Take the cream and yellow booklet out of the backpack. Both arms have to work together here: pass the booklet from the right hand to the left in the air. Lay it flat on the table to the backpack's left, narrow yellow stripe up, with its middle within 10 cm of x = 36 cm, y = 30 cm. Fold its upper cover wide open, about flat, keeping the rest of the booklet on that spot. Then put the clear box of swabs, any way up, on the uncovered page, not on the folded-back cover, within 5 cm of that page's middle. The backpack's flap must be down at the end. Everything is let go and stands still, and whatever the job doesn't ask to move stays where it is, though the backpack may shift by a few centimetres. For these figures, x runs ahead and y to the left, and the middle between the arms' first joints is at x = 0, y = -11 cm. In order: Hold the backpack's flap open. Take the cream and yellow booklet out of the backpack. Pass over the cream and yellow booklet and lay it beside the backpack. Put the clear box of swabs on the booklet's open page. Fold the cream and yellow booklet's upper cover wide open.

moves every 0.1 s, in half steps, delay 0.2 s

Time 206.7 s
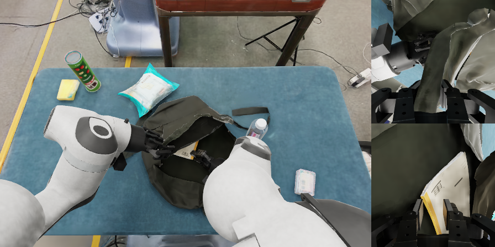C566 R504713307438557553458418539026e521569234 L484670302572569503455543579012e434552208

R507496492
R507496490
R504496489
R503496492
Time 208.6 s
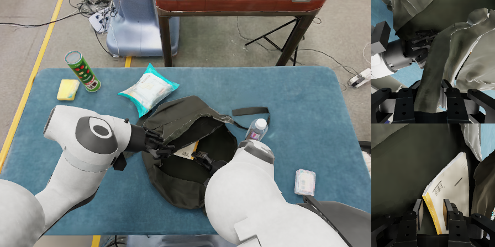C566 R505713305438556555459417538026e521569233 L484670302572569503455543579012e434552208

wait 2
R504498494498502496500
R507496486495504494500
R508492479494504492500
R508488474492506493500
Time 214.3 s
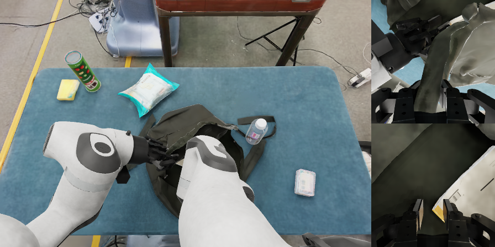C566 R506714290474590536451456575026e523563222 L487668295573568507454541579012e433552199

R501504513499502494500 L493512508495504503490
R504502514 L494510505
R504500514 L495508503
R502498510 L497506499
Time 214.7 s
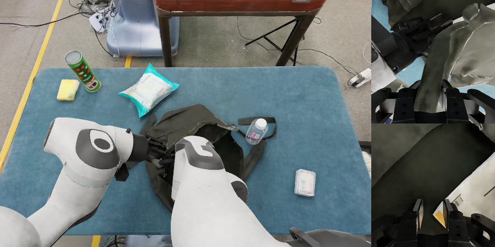C566 R505715290476591534450459576026e521564223 L487669296573568504456542579012e434552201

R503498507
R504498505
R505498502 L501496497
R505496502 L501496497
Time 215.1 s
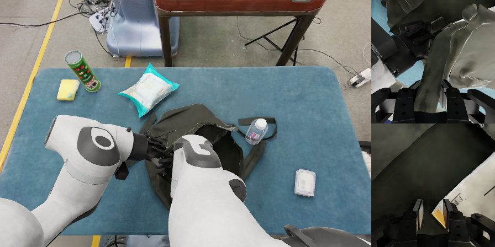C566 R504715292476591534450459576026e520565224 L487670296573569503456543579012e434552203

R505496502 L501496497
R504496503 L501496497
R503498501 L501496497
L501496497
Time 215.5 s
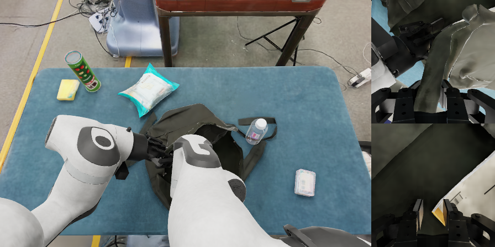C566 R505715292477591534450459576026e520565224 L487670296572569503456543579012e434552203

L501496497
L501496497
L501496497
L501496497
R498500501 L501496497
R497500504 L501498497
R498500505 L500498496
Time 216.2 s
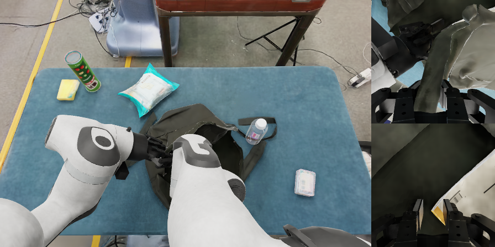C566 R505715292478591534450459576026e520565224 L487670296572569503455543578012e434552203

R497500508 L500500496
R498500510 L500500496
R496500511 L500500496
R496502511
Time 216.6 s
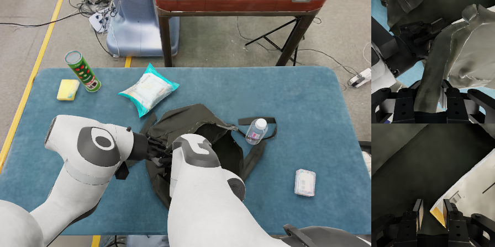C566 R505715292478591534450459576026e520565224 L487670296572569504455543579012e434552203

R498502510
R498502510
R498502510
R499502507
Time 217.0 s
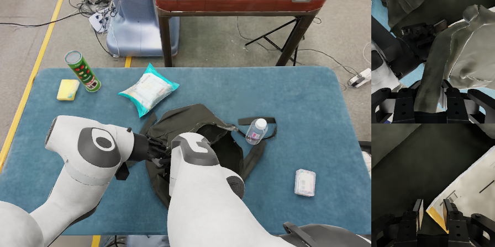C566 R504714294478591534450459576026e520565224 L487670296572569504455543579012e434552202

R498502505
R499502503
hold
hold
